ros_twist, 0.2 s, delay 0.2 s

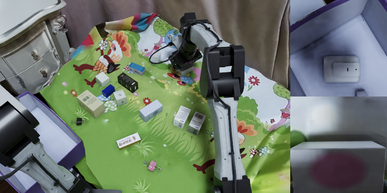R 558 -124 26, 28 3 -96, 51 -85 12, 77. L 250 500 76, 42 21 -88, 38 -92 -4, 98. Camera -118 17 698, 60 2 -80, 4 -100 0

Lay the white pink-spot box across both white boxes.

right_twist: {linear: {x: -0.002, y: 0.002, z: -0.005}, angular: {x: -0.02, y: 0.00, z: 0.00}}
right_gripper: {position: 0.068}
left_twist: {linear: {x: -0.002, y: -0.052, z: 0.027}, angular: {x: 0.06, y: 0.08, z: -0.38}}
left_gripper: {position: 0.098}
